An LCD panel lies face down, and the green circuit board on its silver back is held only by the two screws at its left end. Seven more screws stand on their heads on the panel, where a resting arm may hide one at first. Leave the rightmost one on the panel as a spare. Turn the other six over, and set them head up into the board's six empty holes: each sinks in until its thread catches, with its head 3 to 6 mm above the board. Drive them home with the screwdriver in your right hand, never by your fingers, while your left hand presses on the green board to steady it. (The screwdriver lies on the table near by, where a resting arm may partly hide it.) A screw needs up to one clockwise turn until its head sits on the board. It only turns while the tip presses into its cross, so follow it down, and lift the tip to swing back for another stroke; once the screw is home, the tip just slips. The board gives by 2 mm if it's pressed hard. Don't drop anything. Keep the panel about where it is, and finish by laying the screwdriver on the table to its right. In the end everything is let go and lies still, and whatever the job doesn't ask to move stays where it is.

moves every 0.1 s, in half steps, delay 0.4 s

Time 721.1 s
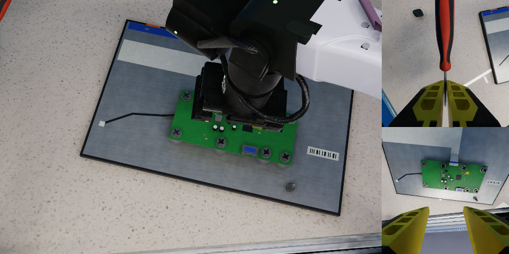C568 R519648313493600504599507491060 L424657339523588541590497456003

R522480524520488504500 L593472511540530484498
R519478528520488504500 L595472513542530484498
R517482528520488504500 L589474511538528484498
R519480528520488504500 L593472511538528482498
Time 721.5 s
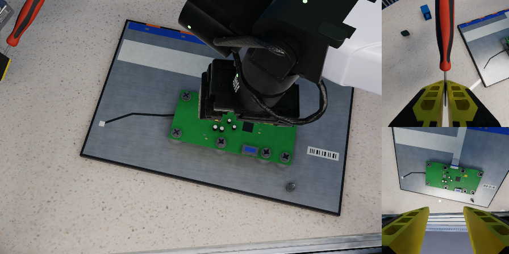C568 R521643313489599509599511499060 L437655338534581548583499444003

R521478528520486506500 L595470513540528482498
R517480530520488506500 L589472511538526482498
R515478532522486506500 L594470509540526480498
R513478531522486506500 L596468509542526480498
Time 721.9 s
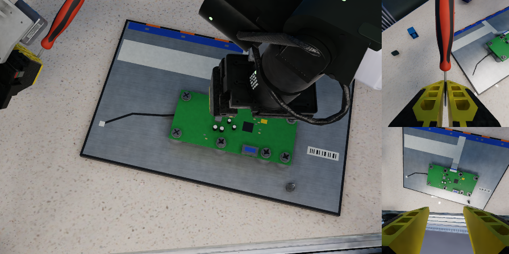C568 R524639313485598513599514505060 L450653337544573552574504433003

R513480531520488506500 L590466509540526480498
R513478531521488508500 L594464509540528480498
R513476531521486508500 L595464511542528478498
R511478529519486508500 L590472507538526480498
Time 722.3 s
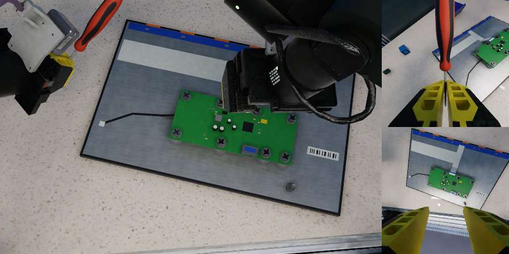C568 R527634314481597518598517512060 L463653336554564555565509425003

R509476531521486510500 L592482503536528479498
R507476529519486510500 L594484505536528479498
R505478527519486510500 L588482504536526481498
R503474526519484512500 L590482501536528479498
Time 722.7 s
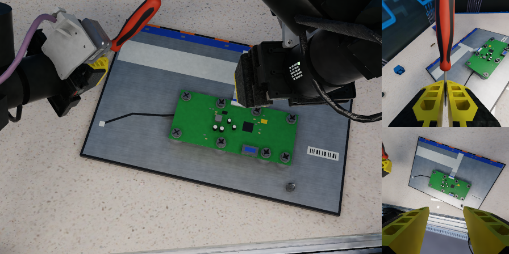C568 R530630316477595523596519518060 L476650336565552556555518419003

R503472528519484512500 L592478501538528480498
R503474526519484512500 L587480498536528479498
R501476526519484512500 L591480499538528480498
R500474526521484514500 L592474503540530478498
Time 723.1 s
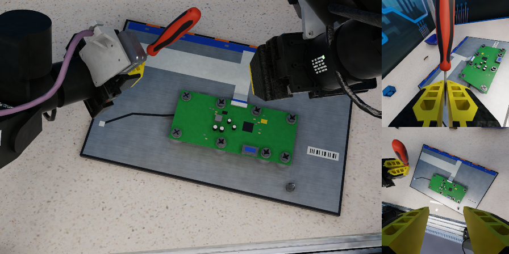C568 R534626317474592528595520524060 L489650337574542552546526415003

R498478526519484514500 L588468504540528478498
R497478528521482514500 L592464509546532476498
R495478528523480514500 L594460509553536473498
R492484525519484512500 L572462505546530478498
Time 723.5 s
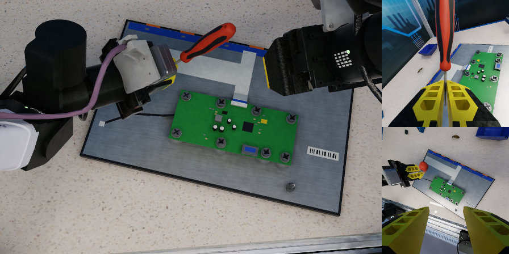C568 R536622318469590531593522531060 L502653336582533547536532413003

R483494527517488510500 L562468500536520483498
R477504530513492509500 L556468499527512487498
R470524537511496507500 L546472500523510488498
R464536545511496507500 L528486501517506492498
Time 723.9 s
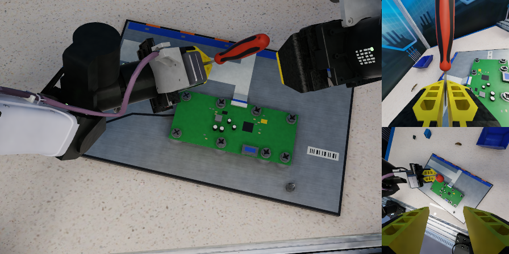C568 R539619319463587533590523538060 L515654338590522539527541413003

R455548552511498507500 L508492501513502493498
R452552556511498507500 L506490501513500493498
R455544554511498507500 L506490501513500493498
R457536550511498507500 L506492501513500493498
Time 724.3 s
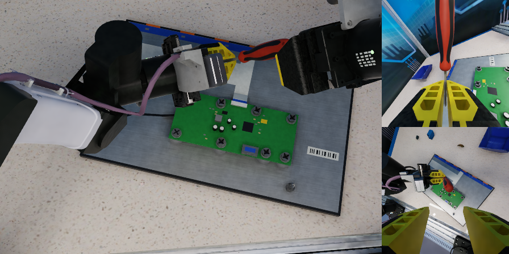C568 R538621320461586534588524541060 L523652339593515534523547415003

R459526546513498509500 L506492501511500495498
R462526543511498507500 L504494500511500495498
R464526537509498507500 L504494500511500495498
R466522535509498507500 L506494501511500495498
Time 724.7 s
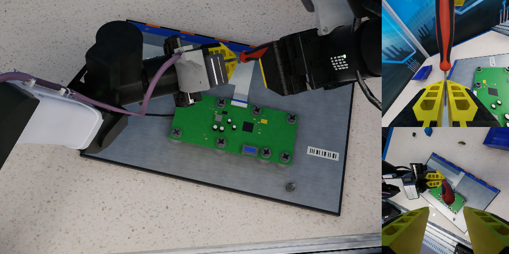C568 R535629323461586533588524541060 L523652339593515534523548415003

R469522531510498505500 L504494500511500495498
R471522529508498505500 L504494500511500495498
R471524529508500505500 L506494501511500495498
R473524530508500505500 L506494501511500495498
